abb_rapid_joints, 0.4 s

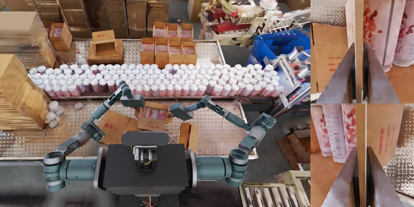R joints -34 44 24 -104 87 58 60, 428 -155 198, 12 64 -76, -17 -74 -65, 3. L joints -131 -97 137 -87 -42 107 -49, 477 69 204, -8 -28 -96, -21 -93 29, 3. Camera -179 -14 1314, 54 -3 -84, -2 -100 2
T_ROB_R: MoveAbsJ [-34.4,44.3,24.0,-104.4,86.7,57.8,59.9], vmax, fine, tool0;
T_ROB_R: g_MoveTo 2.9;
T_ROB_L: MoveAbsJ [-131.4,-97.5,136.9,-87.0,-41.6,107.2,-49.5], vmax, fine, tool0;
T_ROB_L: g_MoveTo 2.8;

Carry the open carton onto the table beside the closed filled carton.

T_ROB_R: MoveAbsJ [-34.9,41.6,25.1,-102.8,90.7,58.5,53.8], vmax, fine, tool0;
T_ROB_R: g_MoveTo 0.0;
T_ROB_L: MoveAbsJ [-134.0,-98.4,140.2,-82.9,-43.6,103.5,-51.6], vmax, fine, tool0;
T_ROB_L: g_MoveTo 0.0;
